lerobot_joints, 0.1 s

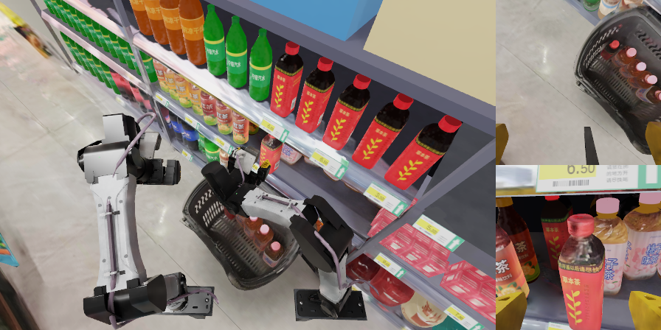R joints 51 111 74 1 79 37, 399 7 711, 86 -49 -11, -50 -87 -4, 71. L joints 14 77 97 -85 6 12, 269 280 806, 44 1 -90, 2 -100 -1, 94. Camera -95 28 1405, 55 0 -83, 2 -100 1
{"right_j1.pos": 51.3, "right_j2.pos": 110.9, "right_j3.pos": 74.4, "right_j4.pos": 1.4, "right_j5.pos": 79.2, "right_j6.pos": 36.9, "right_grip.pos": 75, "left_j1.pos": 13.6, "left_j2.pos": 76.7, "left_j3.pos": 97.0, "left_j4.pos": -84.5, "left_j5.pos": 5.7, "left_j6.pos": 11.7, "left_grip.pos": 100}

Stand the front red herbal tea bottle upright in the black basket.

{"right_j1.pos": 50.8, "right_j2.pos": 114.3, "right_j3.pos": 73.5, "right_j4.pos": 11.9, "right_j5.pos": 85.6, "right_j6.pos": 24.7, "right_grip.pos": 74, "left_j1.pos": 13.6, "left_j2.pos": 76.7, "left_j3.pos": 97.0, "left_j4.pos": -84.5, "left_j5.pos": 5.7, "left_j6.pos": 11.7, "left_grip.pos": 100}
